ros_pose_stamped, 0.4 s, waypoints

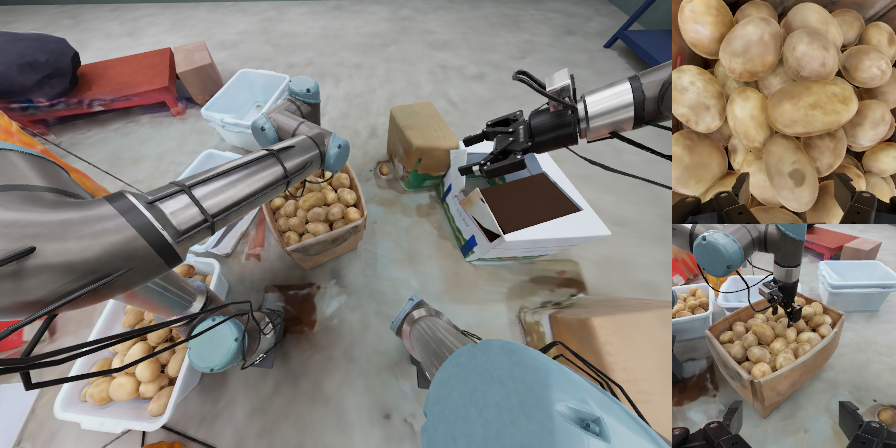R 435 -232 598, 19 68 -71, 96 -28 0, 87. L 541 164 365, -4 8 -100, -43 90 9, 78. Camera 74 9 941, 44 7 -89, 9 -99 -4
right_pose: {position: {x: 0.4348, y: -0.2321, z: 0.5983}, orientation: {x: -0.737, y: -0.556, z: -0.306, w: 0.232}}
right_gripper: {position: 0.0873}
left_pose: {position: {x: 0.5413, y: 0.1637, z: 0.3654}, orientation: {x: 0.223, y: -0.974, z: -0.044, w: 0.011}}
left_gripper: {position: 0.0784}

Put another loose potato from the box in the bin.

right_pose: {position: {x: 0.4348, y: -0.2320, z: 0.5983}, orientation: {x: -0.737, y: -0.555, z: -0.306, w: 0.232}}
right_gripper: {position: 0.0867}
left_pose: {position: {x: 0.5392, y: 0.1681, z: 0.3324}, orientation: {x: 0.219, y: -0.975, z: -0.041, w: 0.010}}
left_gripper: {position: 0.0778}
